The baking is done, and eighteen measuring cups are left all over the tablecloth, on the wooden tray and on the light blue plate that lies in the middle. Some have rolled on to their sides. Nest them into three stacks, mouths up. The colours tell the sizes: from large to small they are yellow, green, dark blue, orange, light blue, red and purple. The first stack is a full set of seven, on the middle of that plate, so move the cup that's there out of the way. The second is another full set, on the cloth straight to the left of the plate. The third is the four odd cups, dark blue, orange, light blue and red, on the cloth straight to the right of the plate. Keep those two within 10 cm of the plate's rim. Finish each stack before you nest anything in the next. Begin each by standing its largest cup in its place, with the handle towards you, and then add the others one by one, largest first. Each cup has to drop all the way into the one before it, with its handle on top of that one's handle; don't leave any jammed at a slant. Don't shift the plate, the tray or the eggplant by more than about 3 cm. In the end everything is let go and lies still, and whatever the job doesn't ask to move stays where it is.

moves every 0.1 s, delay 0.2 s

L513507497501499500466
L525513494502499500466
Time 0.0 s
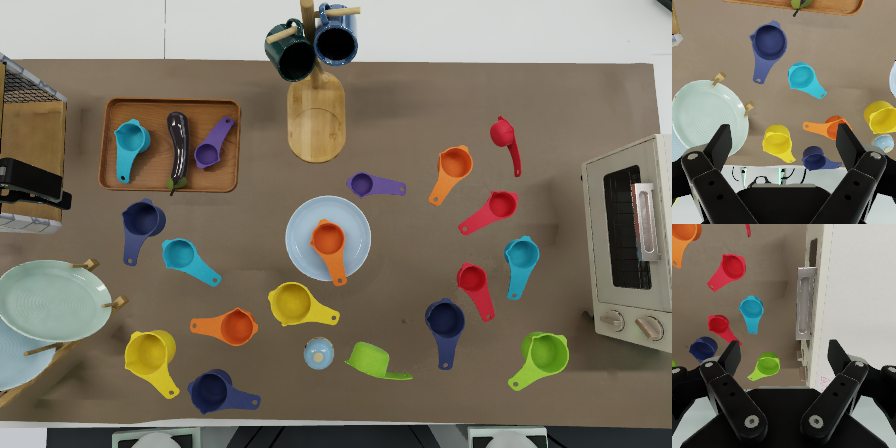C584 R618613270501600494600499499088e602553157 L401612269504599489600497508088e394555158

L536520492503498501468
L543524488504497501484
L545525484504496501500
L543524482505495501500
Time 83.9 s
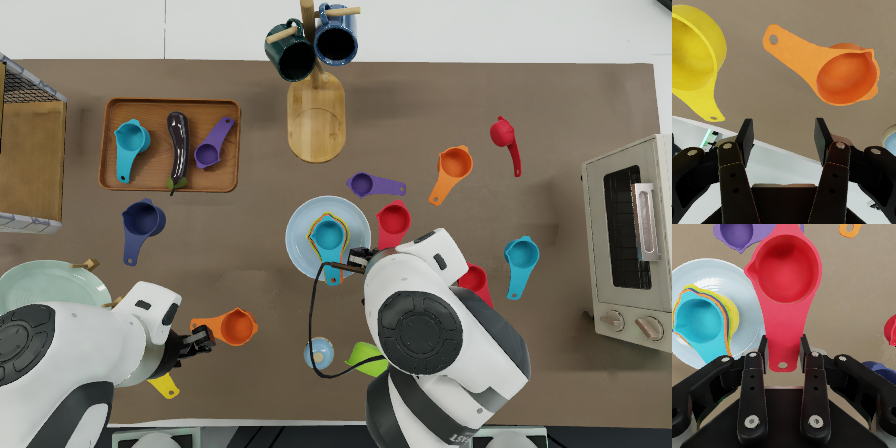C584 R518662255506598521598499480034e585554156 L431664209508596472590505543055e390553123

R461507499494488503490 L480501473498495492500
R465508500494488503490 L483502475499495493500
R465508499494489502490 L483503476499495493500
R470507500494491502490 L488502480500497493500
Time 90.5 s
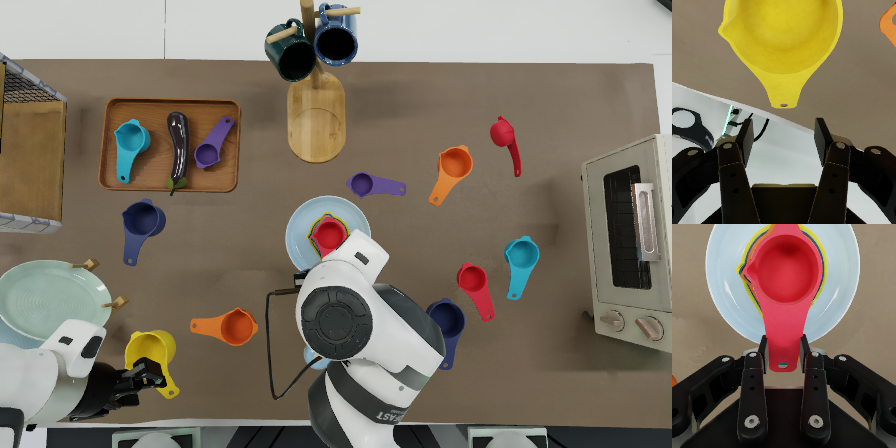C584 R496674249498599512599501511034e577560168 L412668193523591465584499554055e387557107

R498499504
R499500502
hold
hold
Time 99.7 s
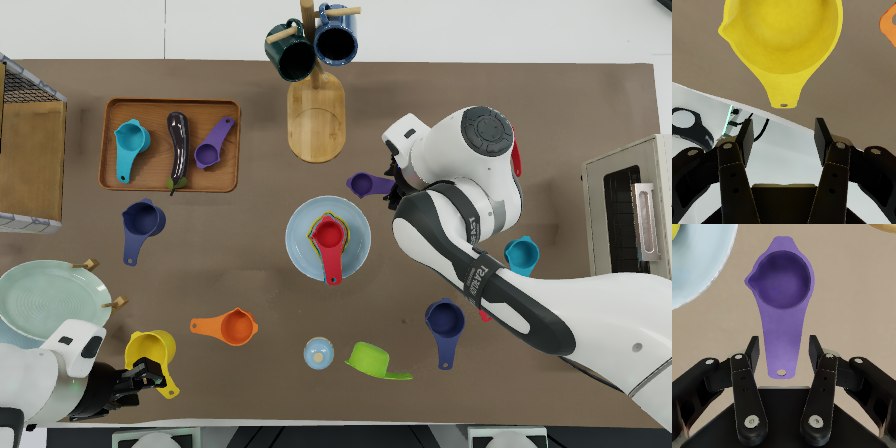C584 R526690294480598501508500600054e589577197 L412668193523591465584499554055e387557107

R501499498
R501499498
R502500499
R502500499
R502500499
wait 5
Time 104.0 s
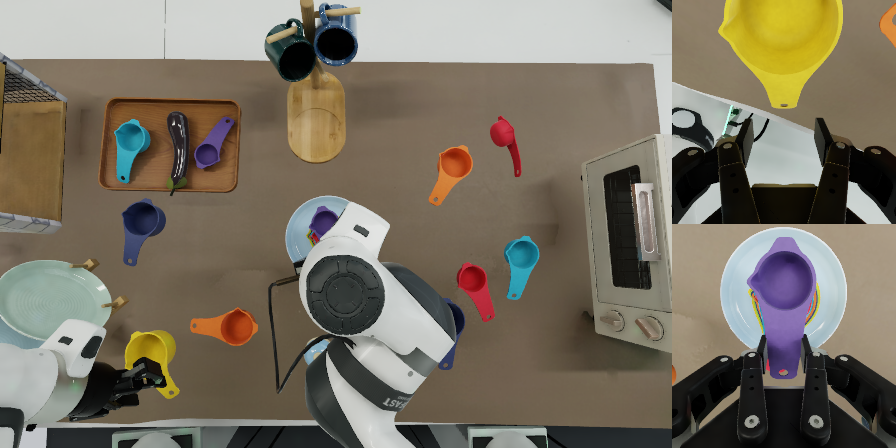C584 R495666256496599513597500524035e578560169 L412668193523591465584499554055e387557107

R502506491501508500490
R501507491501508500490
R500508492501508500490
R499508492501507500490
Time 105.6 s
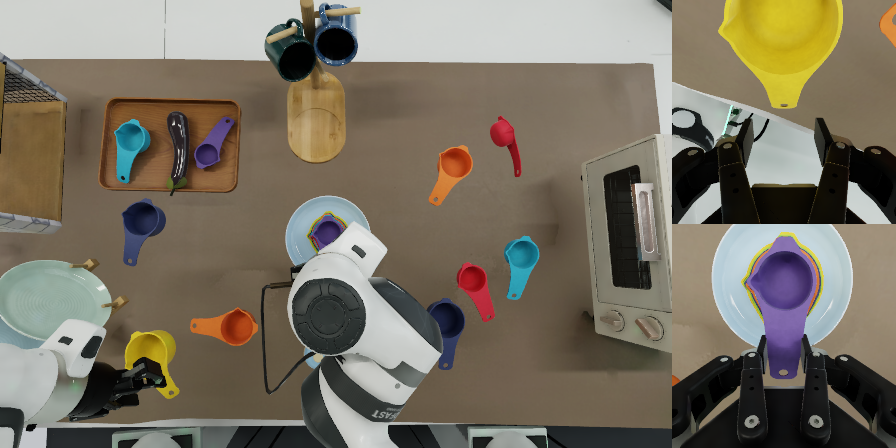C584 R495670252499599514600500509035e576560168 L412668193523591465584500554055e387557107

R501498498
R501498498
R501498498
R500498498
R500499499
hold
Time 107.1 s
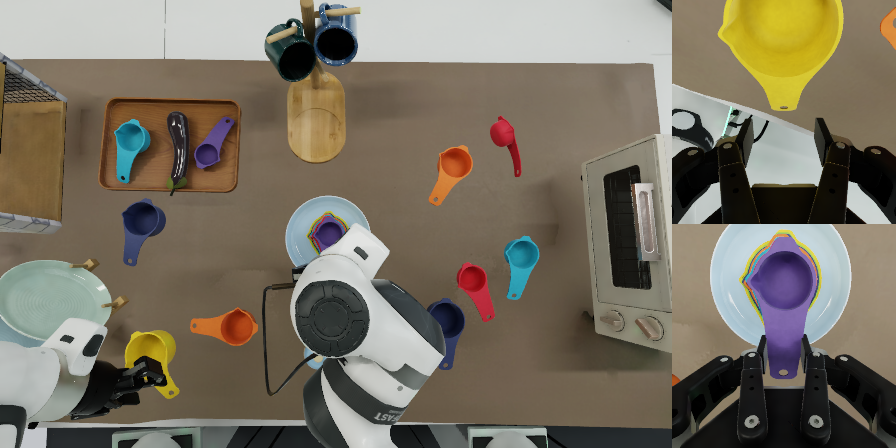C584 R496670251499599514600500509035e577559167 L412669193523591465584500554055e387557108

R498507502 L502516497
R498507503 L503516496
R498508503 L503516496
R498507504 L504514496
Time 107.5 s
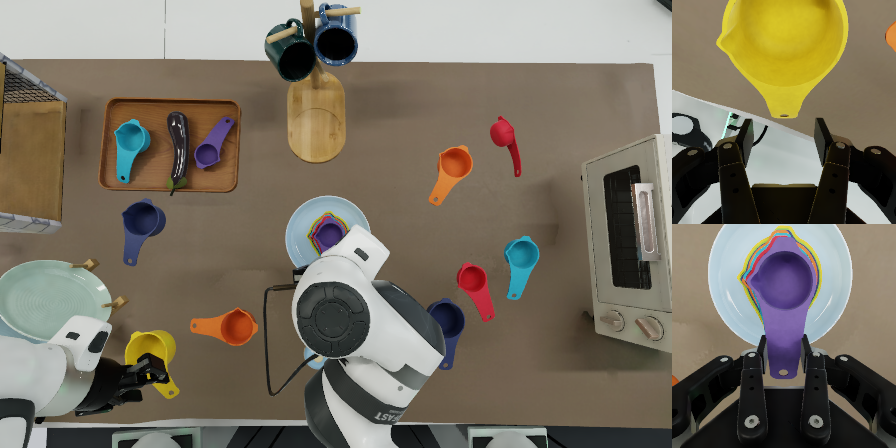C584 R496671251499599513600500509035e577559167 L412672194522591464584501555055e388556111

R497508504 L504514496
R497508504 L504514497
R497509504 L505515497
R497509505 L505514497
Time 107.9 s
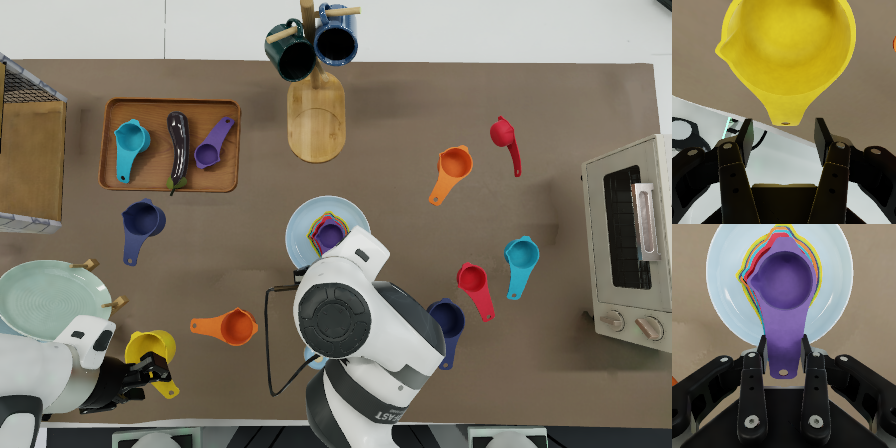C584 R496672250499599513600500509035e577559167 L412674193522591464583501555055e388556112

R497508505 L505511496
R496507505 L506509496
R496507505 L506507497
R496507505 L506506497
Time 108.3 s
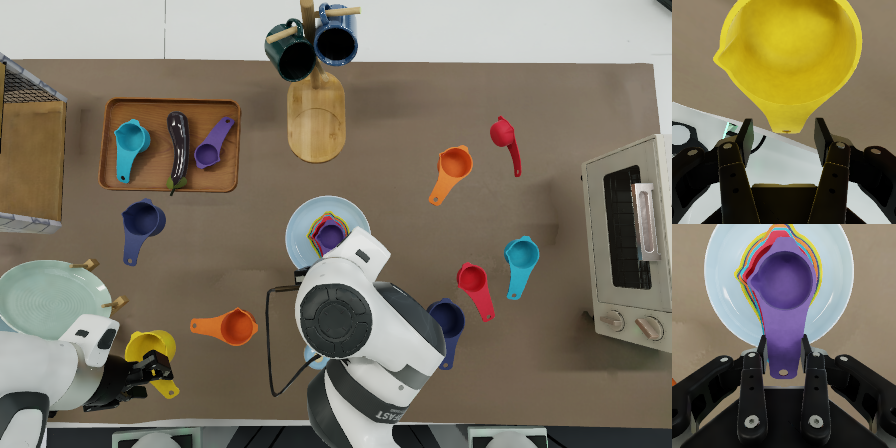C584 R496673250498599513600500509035e577560167 L411676193522591464583502556055e388555113

R496507505 L506506497
R497506505 L506506497
R497505505 L506505497
R498503505 L505503497
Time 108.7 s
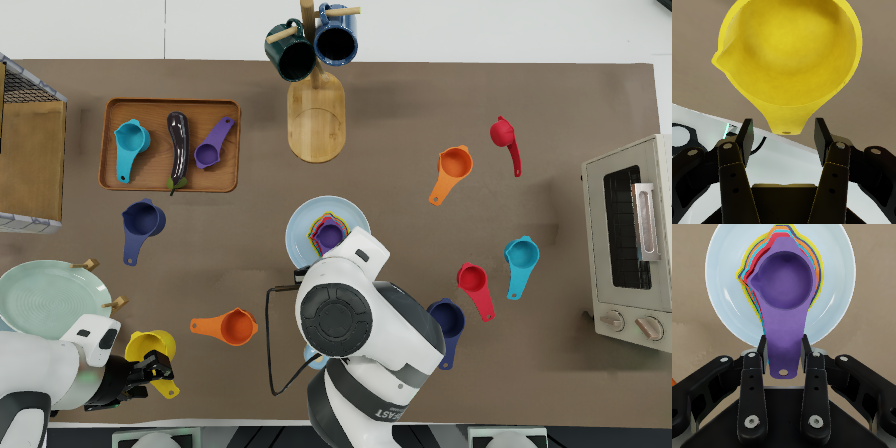C584 R496673250498599513600501509035e576560168 L411677193522591464584502555055e388555114

R498499504 L505501499
R499499504 L503499500
R500499503 L502498500
R500500502
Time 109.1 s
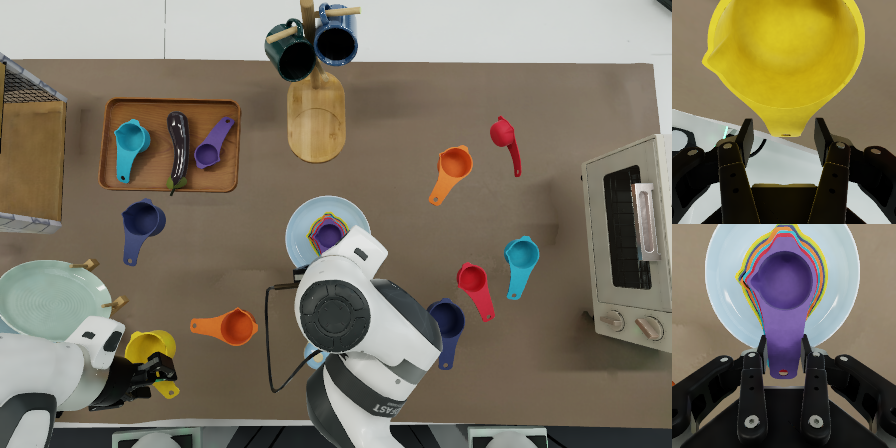C584 R495674251498599513600501509035e576560169 L412678193523591465584500554055e388555114

hold
hold
hold
hold
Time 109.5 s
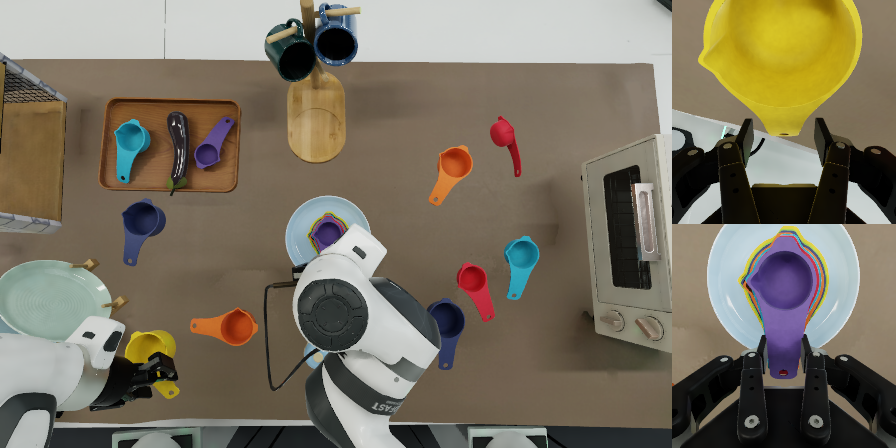C584 R495674252498599514600501509035e576561169 L413678193523591465584500554055e388555114

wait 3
R501500499500500499540 L500498500500499501460
R501499500500500499540 L500498500500499501460
R501490499500500499540 L500498500500499500460
R500481499500500500540 L499498500499499500464
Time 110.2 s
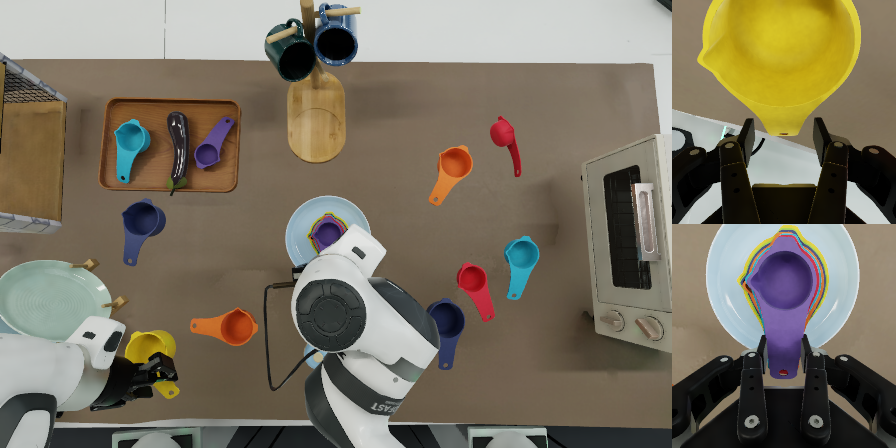C584 R495675251499599514600500509040e576561169 L413678193523591465584500554045e388555114

R500472496501501501531 L499486500499499500467
R501467492502503501519 L499473500499500501467
R506469481503505501507 L503463506499502501467
R509472471503506501500 L507457513500504501490
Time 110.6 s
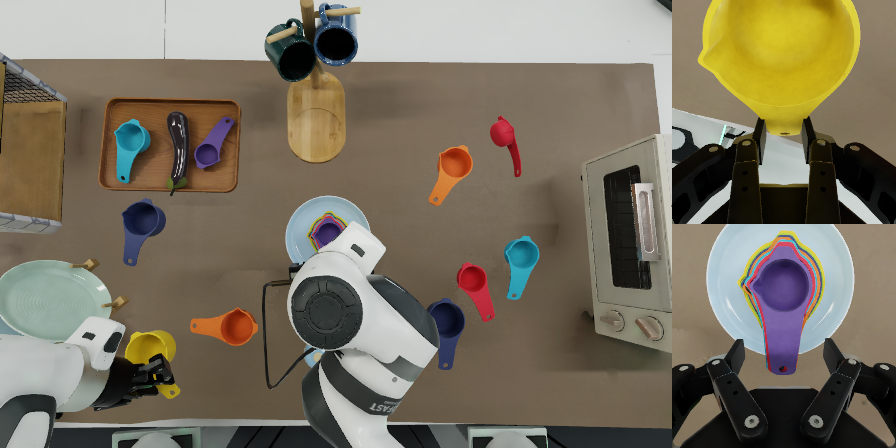C584 R495671252500599514600499508088e576560168 L413676192523591464585499553034e388555112

R513479464503507501500 L514464523500507502490
R517485459504507501500 L520472530499508502490
R520490457504507501500 L526484535498509502490
R520492458505507501500 L531492538496509502490
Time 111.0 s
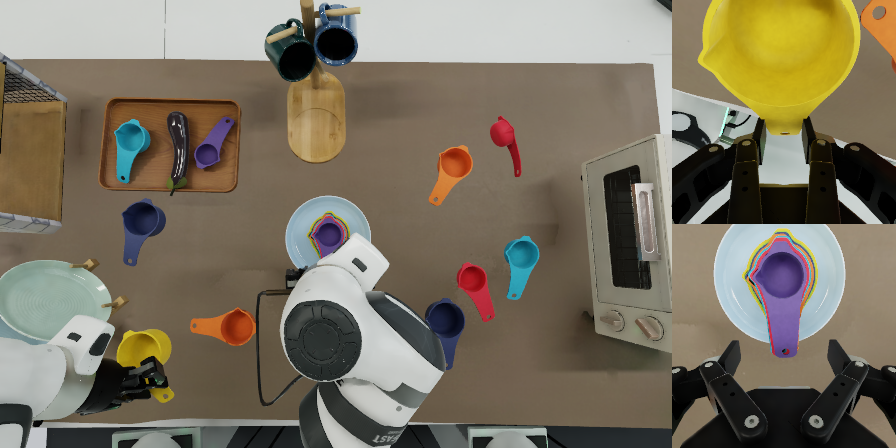C584 R495666248501599516600499502088e578558164 L416666196522591466587498550034e388556110

R520493459506507501500 L532500540495509502490
R519494461506507501500 L533505543494509501490
R519495462506506502500 L533508545495510501490
R518495462506506502500 L533509547495510501490
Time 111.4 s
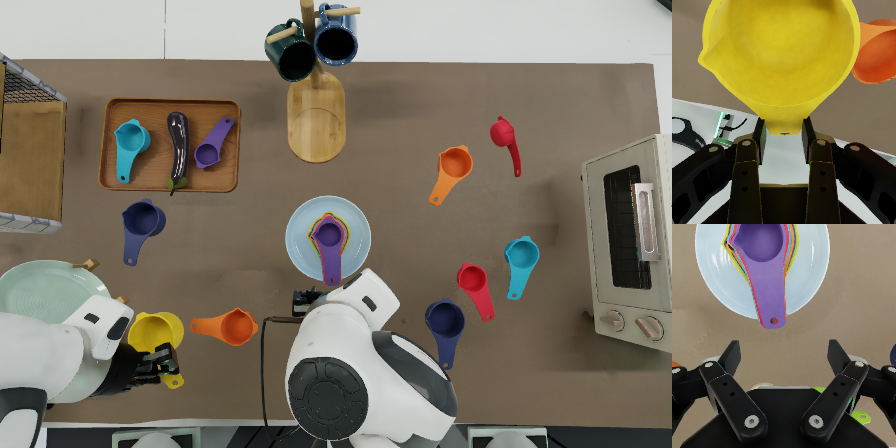C584 R499665238503598518600498494088e581555156 L423661204518592466591498542034e389554118

R519496463506506502500 L533511547496510501490
R519496463507507502500 L533512548497511500490
R519496463507507501500 L533513547497511500490
R519496463507507501500 L532514548497511500490
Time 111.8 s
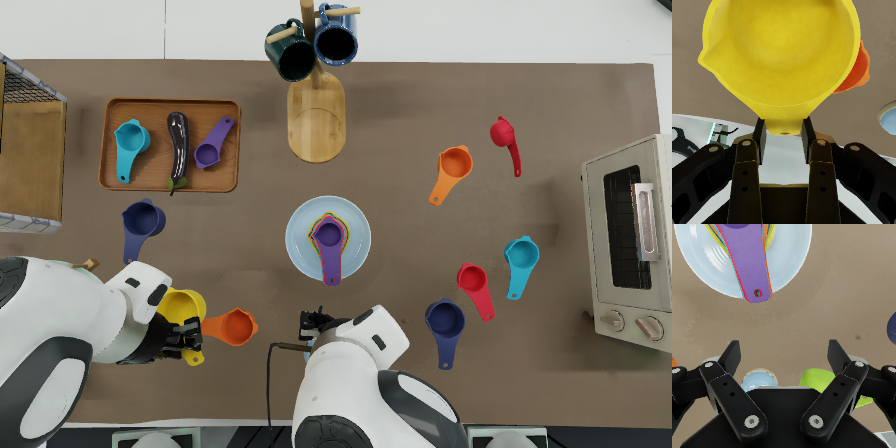C584 R502665228505598521599497486088e585553149 L433661215514592463594499534034e393552133

R519497463506506501500 L531515548497511500490
R520497464506506501500 L530517547497512501490
R521498465506507501500 L529520546497512501490
R522498465506507501500 L527522545497512502490
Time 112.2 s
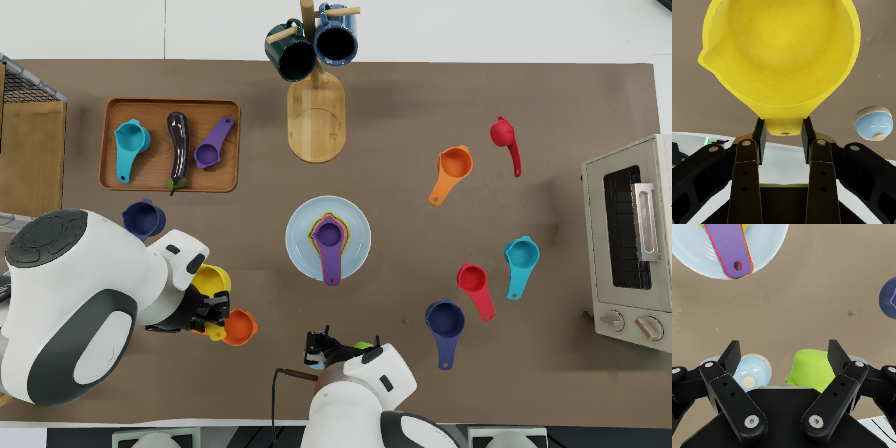C584 R505666218508597525598497478088e588551141 L444662227512591461597498525034e398553149

R519498474505505501500 L516519535497510503490
R518498476505504501500 L512522532497509503490
R517499478505504500500 L508523530498509503490
R517500478505504500500 L507523528498509504490
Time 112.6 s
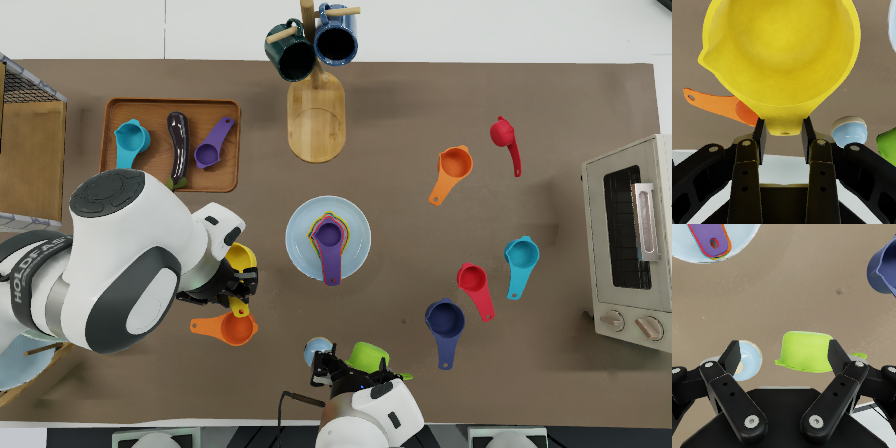C584 R508666211510596527596498472088e591551136 L452665235511591460598497519034e402556160

R515499482504503500500 L503521523498508504490
R515500485504503500500 L500523518498507504490
R515500487504502500500 L497525514499507504490
R514501488503502500500 L494525512499506504490
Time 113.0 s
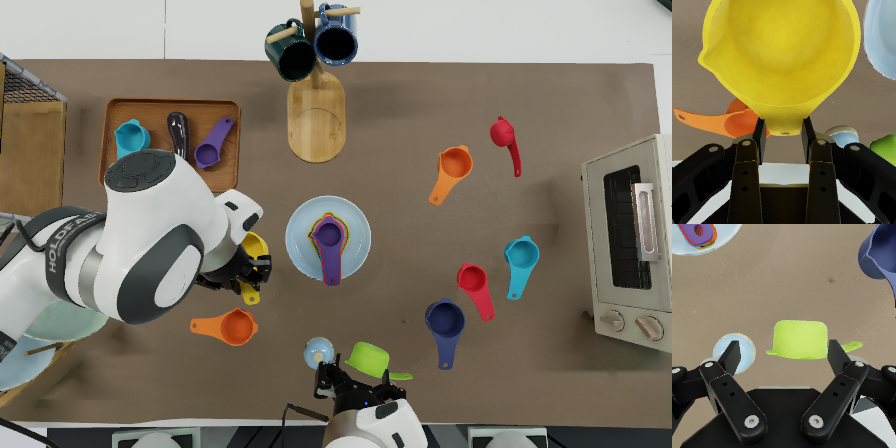C584 R509667206511595529595499468088e593551132 L456668241509591459599496514034e405559167

R513501489503502500500 L494525512499506504490
R513501490503502500500 L495524513500505504490
R513501490504502500500 L495524514500505503490
R513501491504501500500 L496525514501505503490
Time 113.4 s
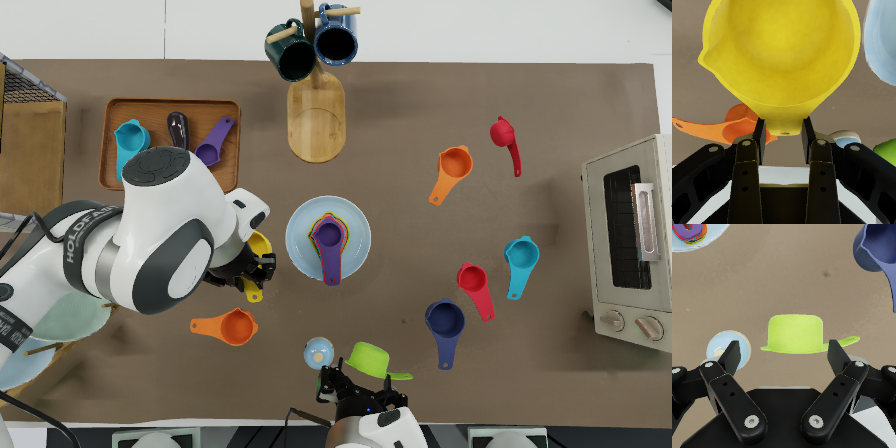C584 R510669204512595529594498466088e593551131 L457671241508590458599497512034e406560170

R512500491504501500500 L495525513501505503490
R512498493503501500500 L495522512501505503490
R511497495503500501500 L494519511500505504490
R511497496503500501500 L494517511500505504490
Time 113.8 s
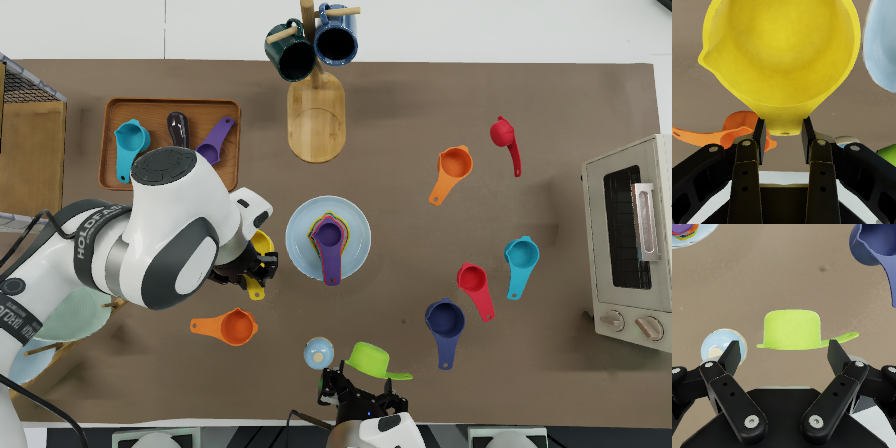C584 R511670202513595529594498465088e593551131 L457673242508590458599497512034e407561171

R511497496503500501500 L494516511500504504490
R511497496503500501500 L493515511500504503490
R509496496503500501500 L493515510500504503490
R505496498 L495514509500503503490
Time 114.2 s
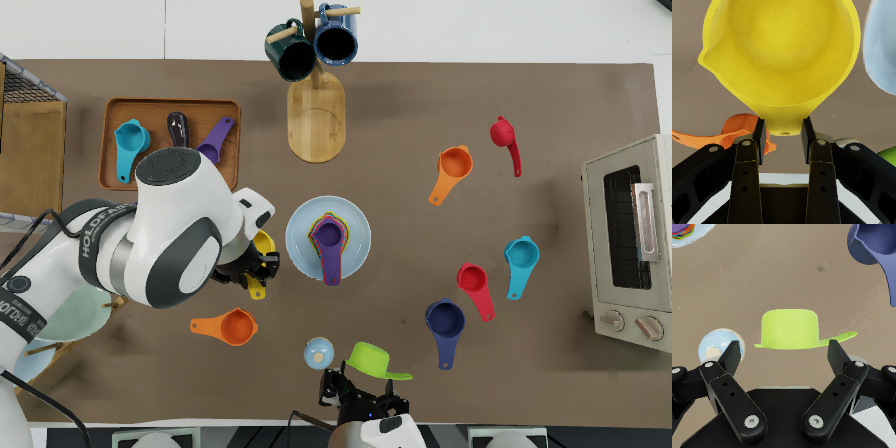C584 R512670202514595529593498464088e593551130 L457674242507590458599497510034e407561172

R502497499 L497511507
L498506505
R498501501 L499501503
R497502501 L498499500
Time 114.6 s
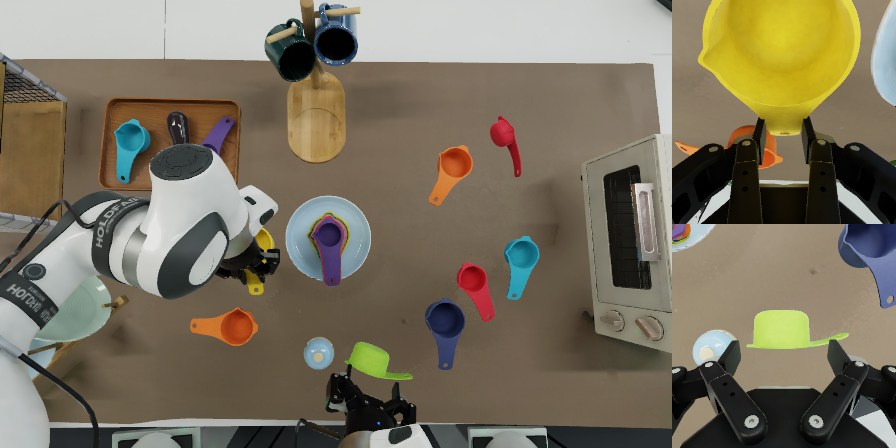C584 R514669201513594533594500465088e596551126 L456678244503590457600500508034e408563175

R497502501 L498499498
R497502501 L498499498
R497502501 L498499498
R497502501 L498499498
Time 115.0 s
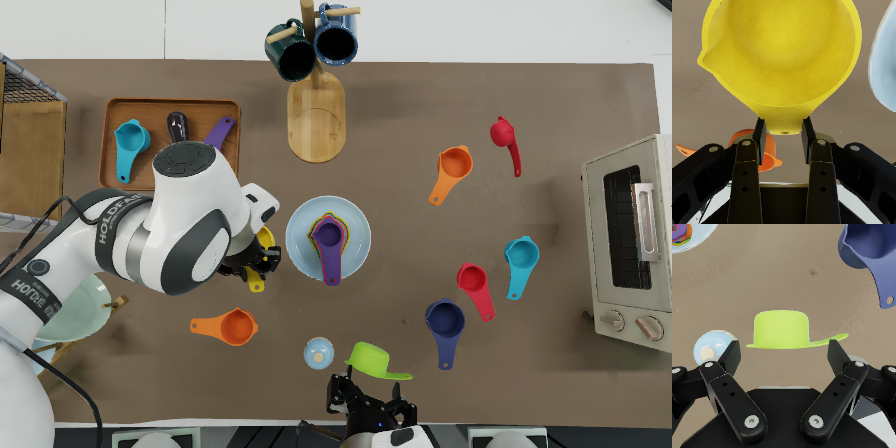C584 R514669201512594533593500464088e596551126 L456678245503591458600500508034e409563176

R497502500 L498499498
R497502500 L499499497
R497502500 L499499497
R497501500 L499499497
R497501500 L499499497
R498500500 L499499497
L499499497
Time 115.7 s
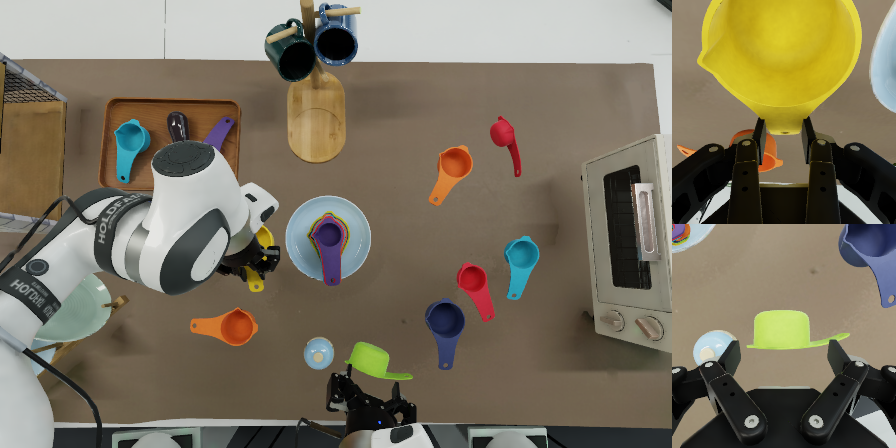C584 R514669201512594532593500464088e596551126 L456678245503591458600500508034e409563176

L499499497
L499499497
L500499498
hold
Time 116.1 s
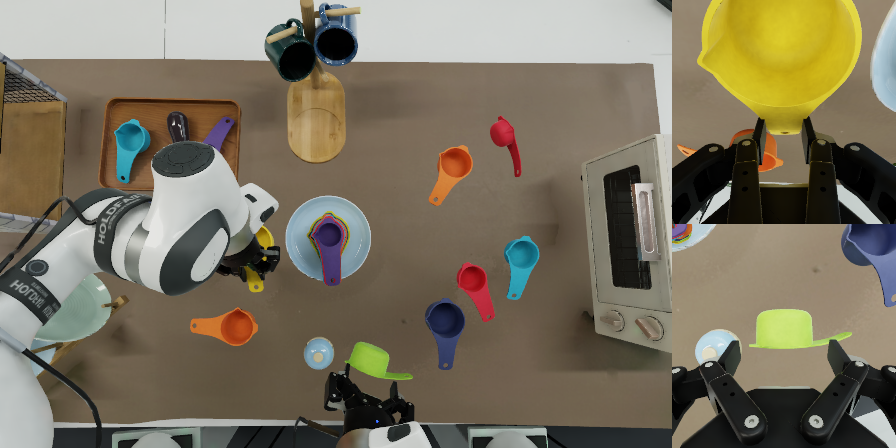C584 R513669201512594532593500464088e595551127 L455678245503591458600500508034e408563175

hold
hold
hold
hold
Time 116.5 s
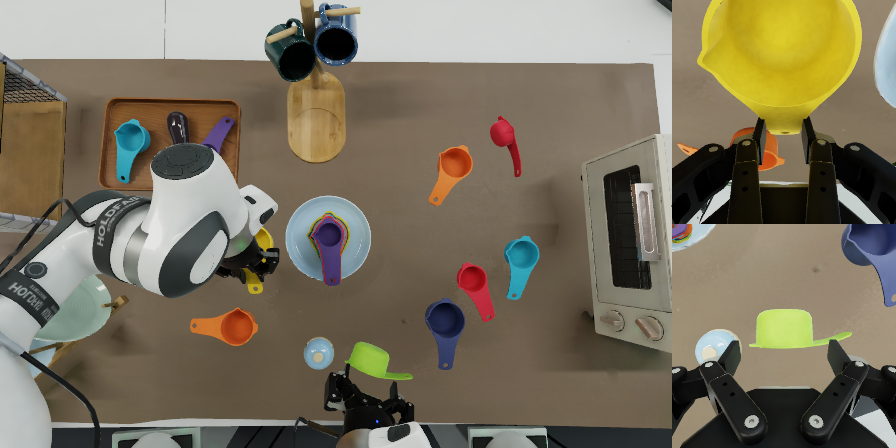C584 R513669201512594532593500464088e595551127 L455678244503591458600500507034e408563175

R503512504 L501499501500500499521
R505525509 L501499501500500499521
R505531510 L501487502500500499521
R504533511 L500474504500500500513
R503529510 L489469506503502500500
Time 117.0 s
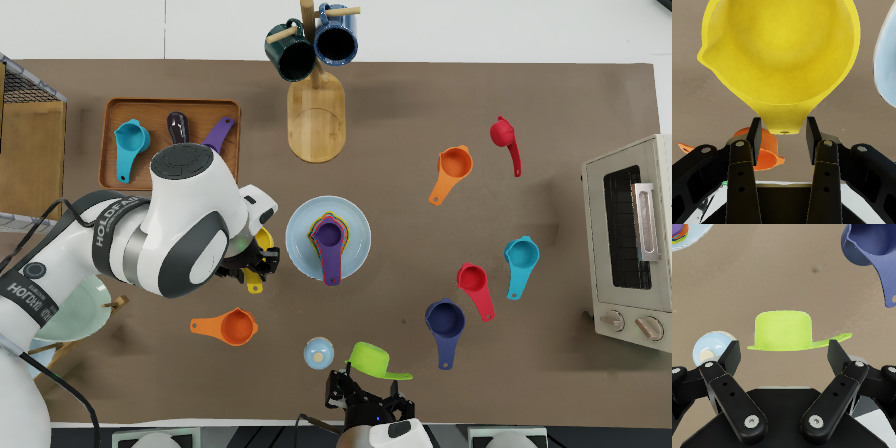C584 R514671202513594531593499464088e594551128 L455678244503591458600500507048e408563174

R502525508 L478467508505504500500
R501522507 L465474509506505501500
R502521507 L456483508506506501500
R502519506 L451492505506506501500
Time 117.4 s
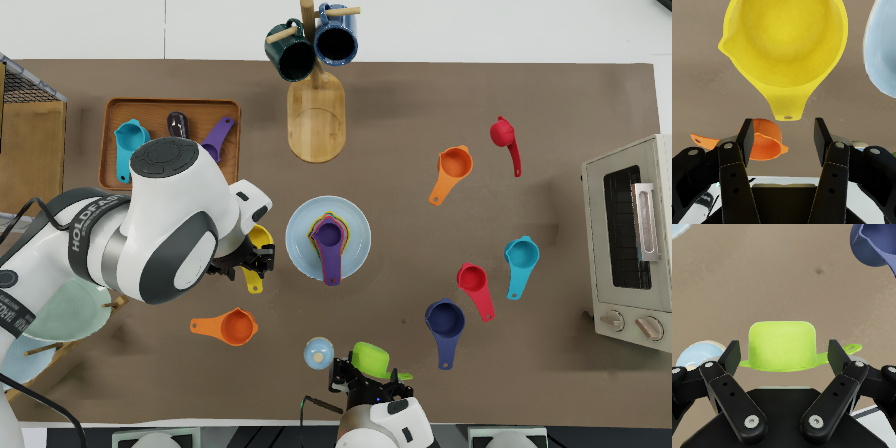C584 R515679205513595530593498464088e590551134 L452669247502593463600499504055e406560170

R502517505 L451498505507507501500
R501514504 L452501506508507500500
R501512503 L453501506508507500500
R501510502 L452501506508506500500
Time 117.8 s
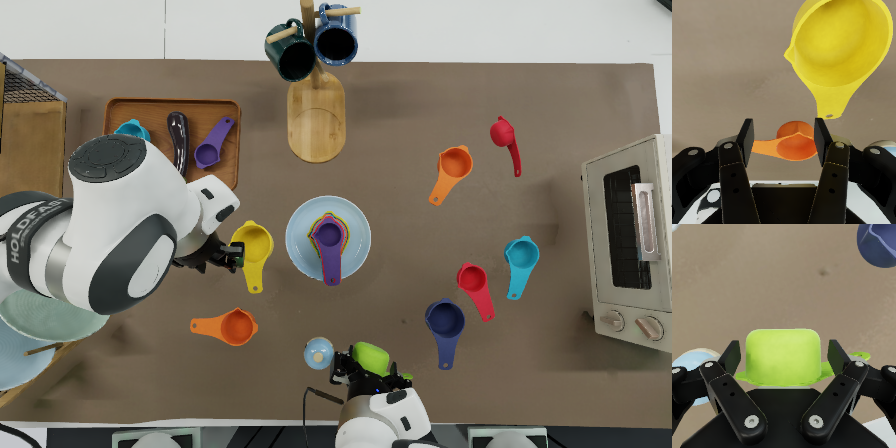C584 R515683206513595530593498464088e588551137 L440667249500595469600500498055e403558165

R501508502 L452501506508506500500
R500507501 L452501507508506500500
R500506501 L453501506509507500500
R500505501 L453501507509507500500
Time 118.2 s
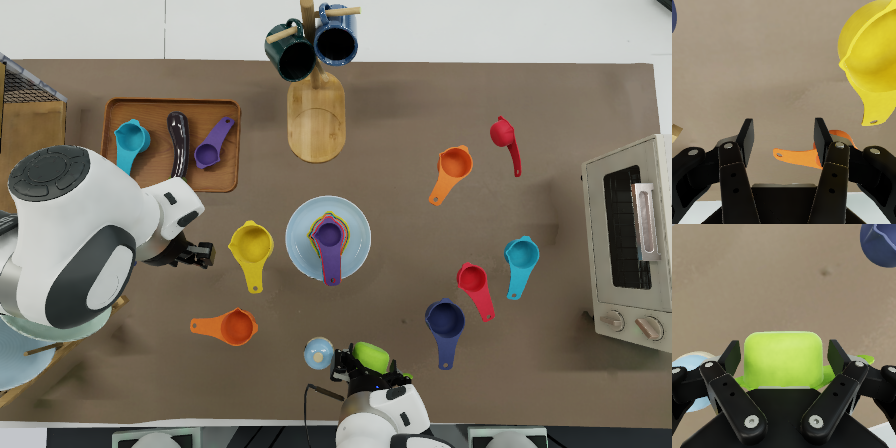C584 R516685207513595530593498464088e587551139 L427667252498597476600499491055e399555160

R500505501 L453501506509507500500
R501505500 L453501506508506499500
R501504500 L453501506508506499500
R501502500 L466501504506504500500
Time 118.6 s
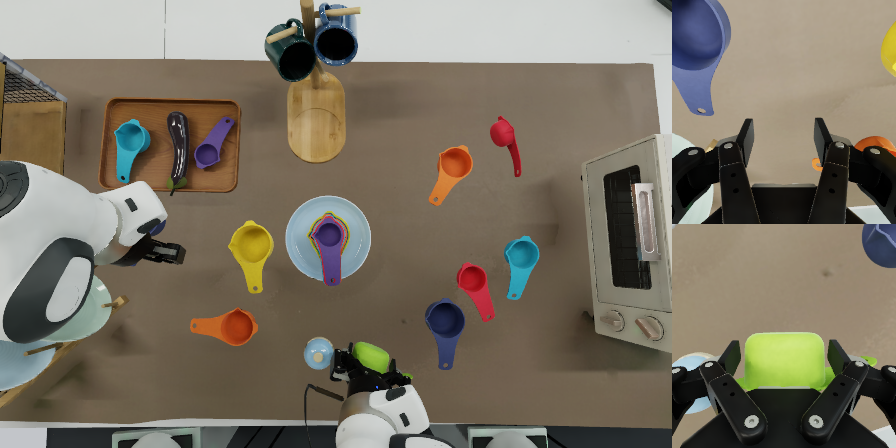C584 R515685207513594531593499464088e587551139 L412667255498599486599499483055e396554155

L469502504506504500500
L472502504505504500500
L472502505505504500500
L477502503504503501500
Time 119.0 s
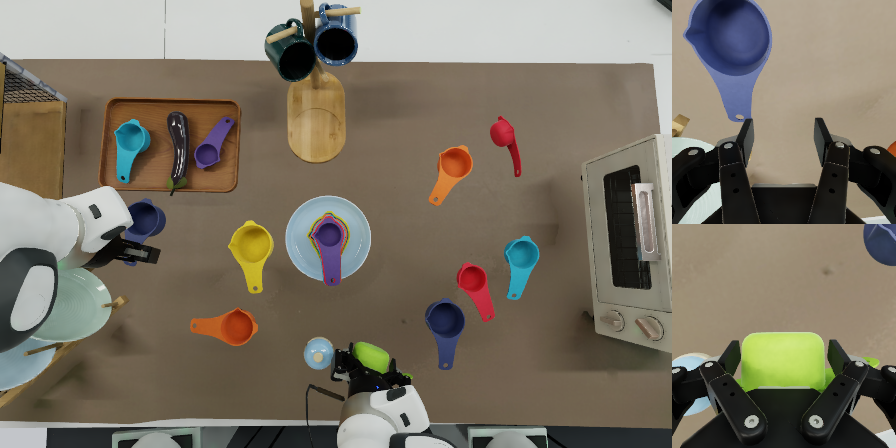C584 R516686207513594532593500464088e587551140 L402668257500600493598499479055e394553152

L480503503503502501500
L483504502503502501500
L484504503503502501500
L484504502503502501500
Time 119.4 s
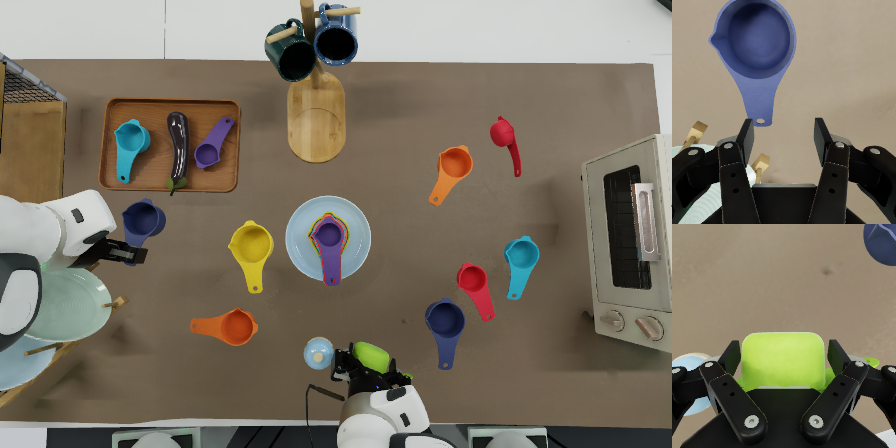C584 R516686207513594532593500464088e587551140 L397669258500600496597499476055e393553151

L485504502
L485504502502501500500
L486503502502501500500
L487503502
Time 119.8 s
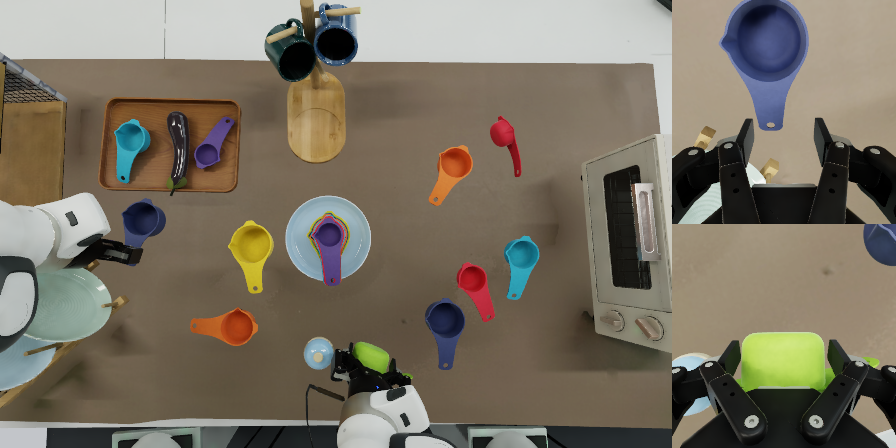C584 R516686207513594532593500464088e587551140 L394670258500600498596499474055e393553151

L491502501
L494501501
L495500501
L496499502
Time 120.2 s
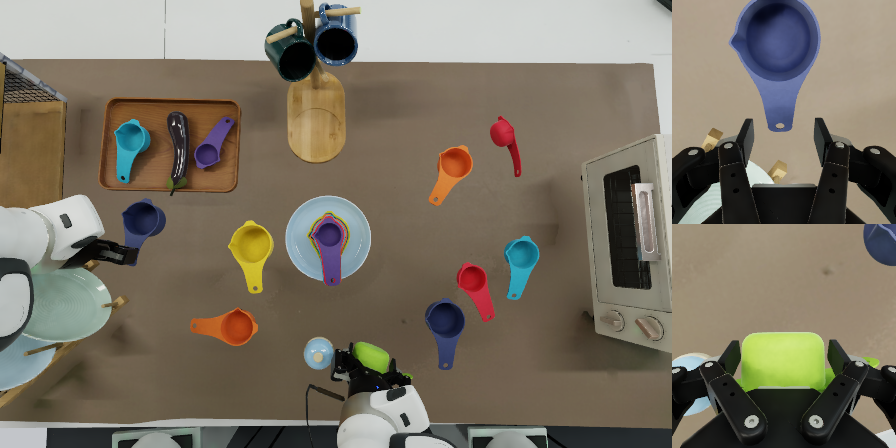C584 R516686207513594532593500464088e587551140 L392671258500600499596500473055e392553151

L496499502
L496499501
L497499501
hold
hold
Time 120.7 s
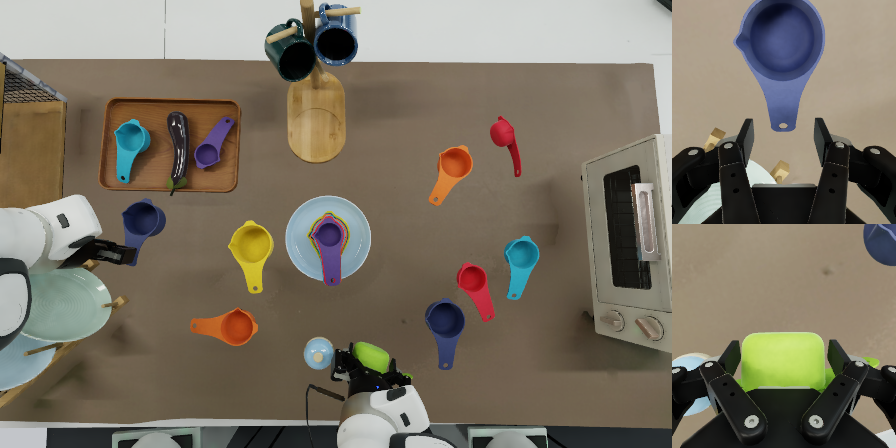C584 R516686207513594532593500464088e587551140 L390671259500600500596500473055e392553151

hold
hold
hold
hold
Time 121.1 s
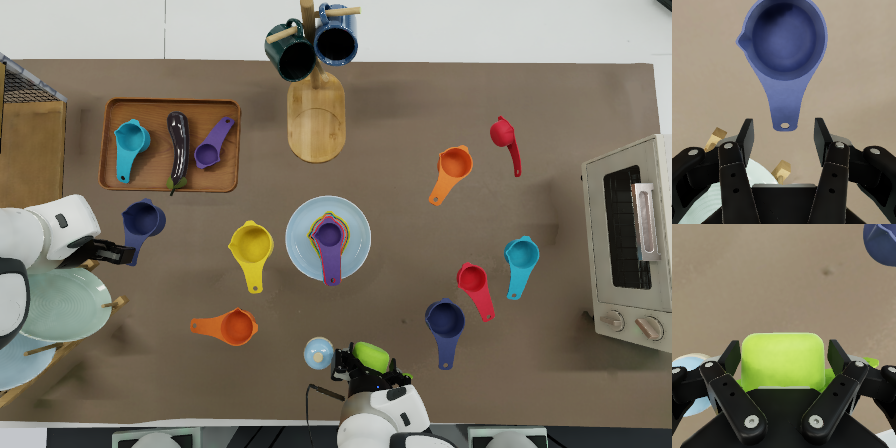C584 R516686207513594532593500464088e587551140 L391671259500600500596500473055e392553151

hold
hold
R500499500500500500460
R500498500500500500460
R500498500500500500460
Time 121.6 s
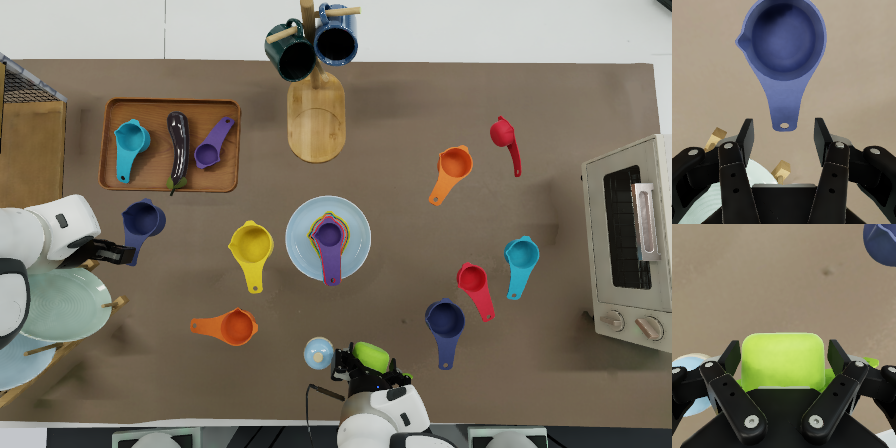C584 R516686207512594532593500464086e587551140 L391671259500600500596500473055e392553151

R500499499500500500460
R501488499499500500460
R501477499498499500460
R500478499491498503490
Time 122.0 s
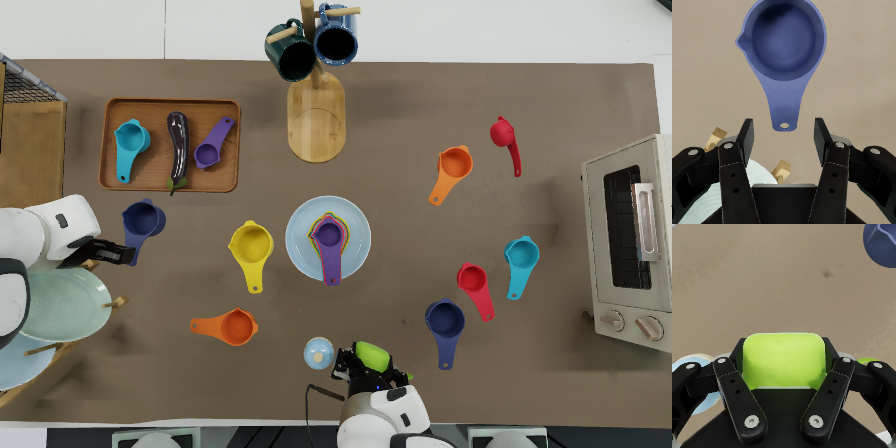C584 R515685207512594532593500464074e588551138 L391671259500600500596500473055e392553151

R500482497483497505490
R501491497478496506490
R500498497475495507490
R498504496474495507490
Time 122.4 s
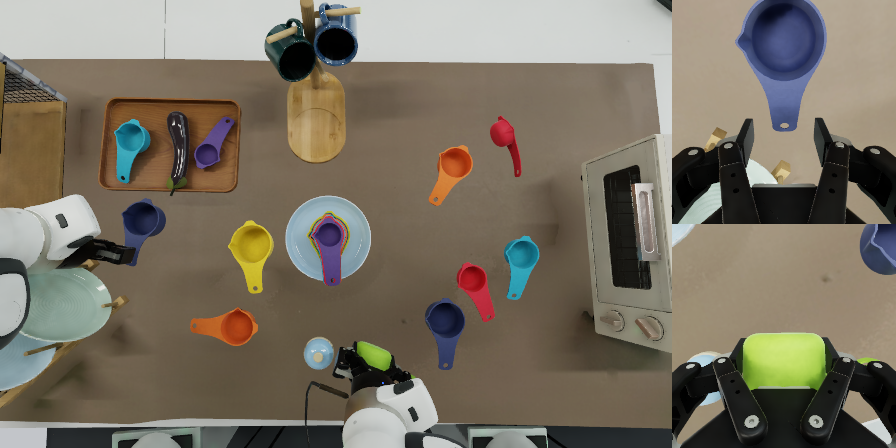C584 R516680208508597524594501465074e590551136 L391671259500600500596500473055e392553151

R495507495472495508490
R491510494471495508490
R489512495471495508490
R487513496471495508490
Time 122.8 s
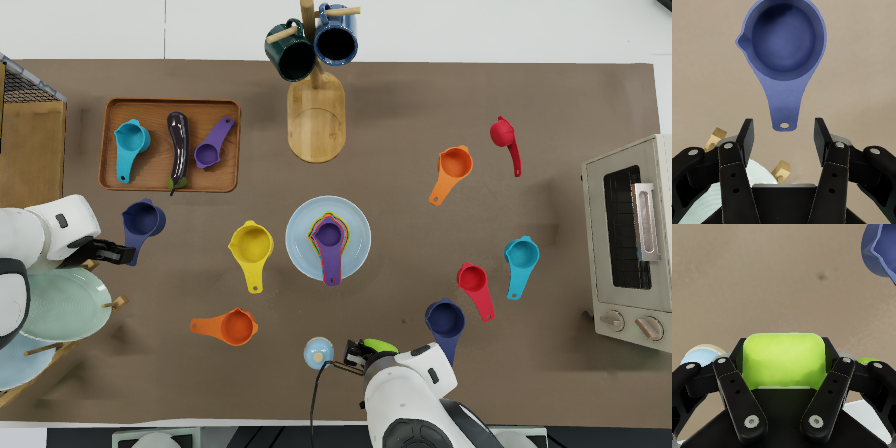C584 R518679209500600502595501468074e591551139 L391671259500600500596500473055e392553151

R487513497470495508490
R487512498470495508490
R487511500470495508490
R487511502470495508490
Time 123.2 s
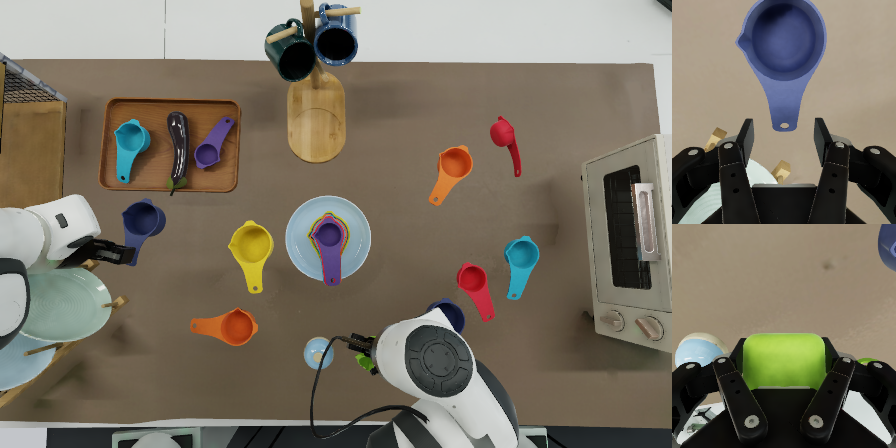C584 R518680208493596473596499472074e588552150 L391671259500600500596500473055e392553151

R487510502470495509490
R487510503469496509490
R487510503469496509490
R487510503469496509490
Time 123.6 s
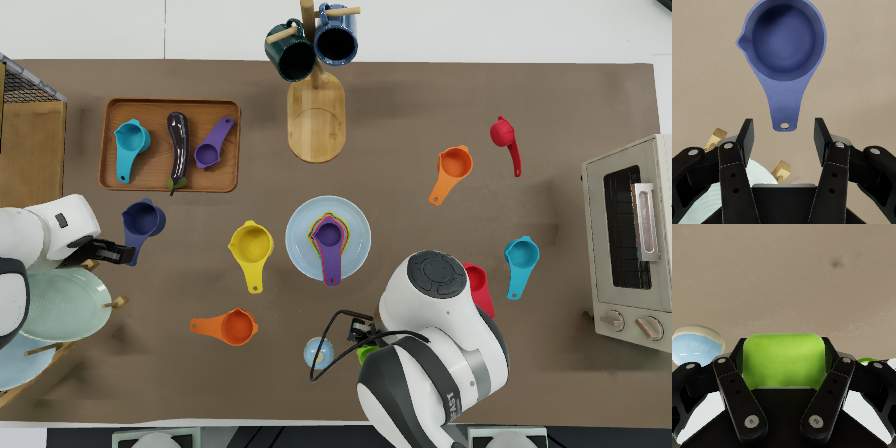C584 R519681208490585448597497477074e582557163 L391671259500600500596500473055e392553151

R486510503469496509490
R485511502475497508490
R485512502481498507490
R486512501485499507490
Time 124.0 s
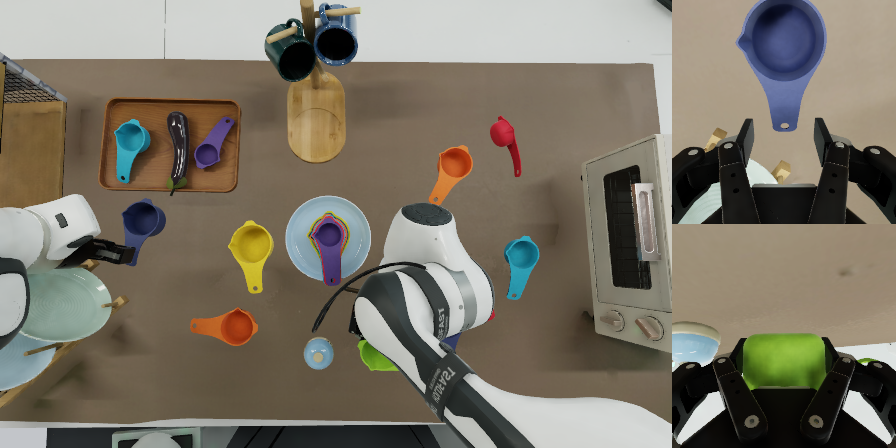C584 R519683209489568428598496481074e578564177 L391671259500600500596500473055e392553151

R487510499488499506490
R488507498489500506490
R489505498491500506490
R489503498493501506490
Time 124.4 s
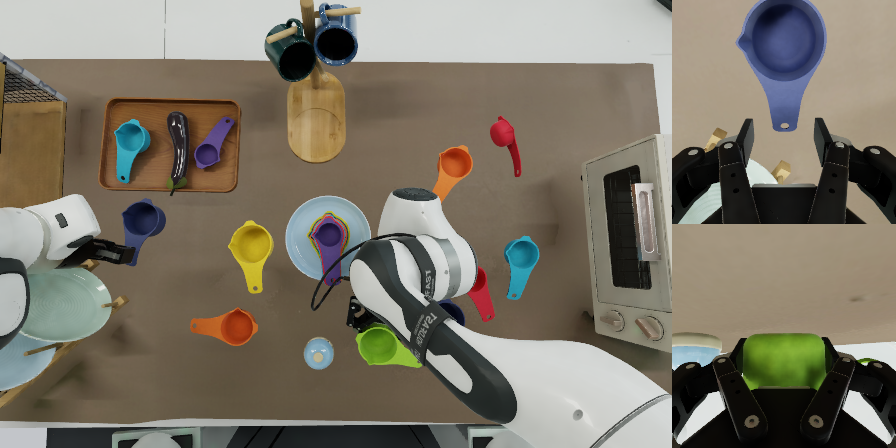C584 R518687210489562422598496483074e575569184 L391671259500600500596500473055e392553151

R489501498494501505490
R490500497494501505490
R490500497495501505490
R490500497495501505490
